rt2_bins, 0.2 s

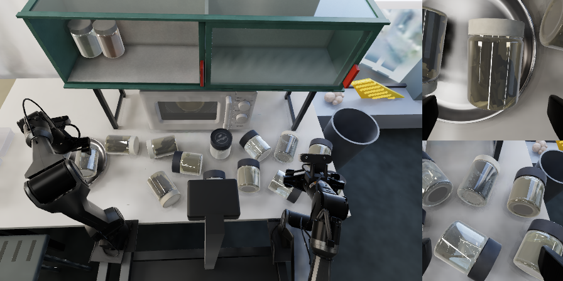R 128 -324 217, 68 -17 -71, -15 -98 10, 99. L 244 460 139, 13 0 -99, 17 -98 2, 99. Camera -197 -5 918, 54 -3 -84, -1 -100 2

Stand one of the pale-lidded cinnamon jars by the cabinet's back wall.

0 128 128 128 128 128 128 0 137 132 119 124 132 124 0
